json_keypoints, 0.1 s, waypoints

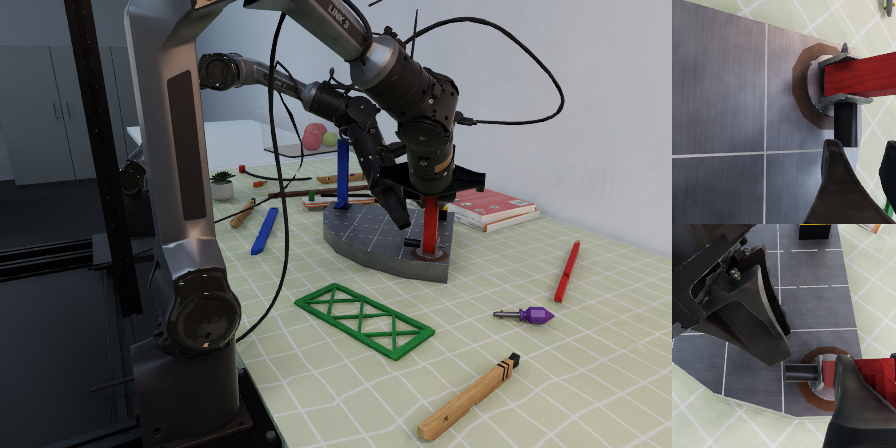R 383 -154 137, 51 53 -68, 72 -70 0, 20. L 381 -83 82, 6 -67 -74, -61 -61 51, 23. Camera -46 -676 337, 42 84 -34, 89 -45 0
{"right": {"points": [322.1, -218.3, 217.9, 369.2, -140.7, 137.0, 397.7, -168.2, 136.8]}, "left": {"points": [373.8, -2.7, 170.8, 368.1, -96.5, 93.1, 394.1, -70.3, 71.4]}}

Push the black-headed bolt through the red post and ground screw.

{"right": {"points": [322.3, -217.6, 218.6, 351.3, -123.2, 137.0, 415.6, -185.7, 136.8]}, "left": {"points": [372.0, -1.4, 170.1, 366.8, -95.7, 93.0, 393.0, -69.6, 71.3]}}
